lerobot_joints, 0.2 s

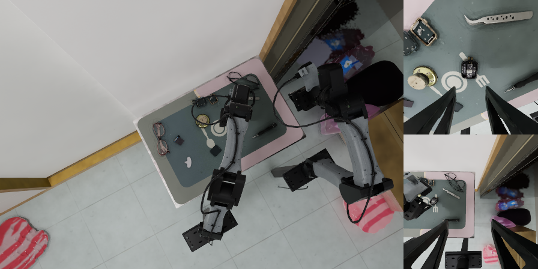R joints -13 71 81 -72 -6 -11, 275 -273 250, 47 1 -88, 0 -100 -1, 75. L joints -42 123 102 -65 -1 -5, 321 -54 64, 6 -4 -100, -60 -80 0, 51. Camera 193 158 1288, 11 -7 -99, -50 -86 0
{"right_j1.pos": -12.6, "right_j2.pos": 70.9, "right_j3.pos": 81.0, "right_j4.pos": -72.3, "right_j5.pos": -6.4, "right_j6.pos": -11.0, "right_grip.pos": 76, "left_j1.pos": -41.8, "left_j2.pos": 122.6, "left_j3.pos": 102.0, "left_j4.pos": -65.5, "left_j5.pos": -0.7, "left_j6.pos": -5.1, "left_grip.pos": 52}

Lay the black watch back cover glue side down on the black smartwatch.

{"right_j1.pos": -12.6, "right_j2.pos": 70.9, "right_j3.pos": 81.0, "right_j4.pos": -72.3, "right_j5.pos": -6.4, "right_j6.pos": -11.0, "right_grip.pos": 76, "left_j1.pos": -40.3, "left_j2.pos": 110.1, "left_j3.pos": 87.6, "left_j4.pos": -64.3, "left_j5.pos": -0.5, "left_j6.pos": -20.1, "left_grip.pos": 53}
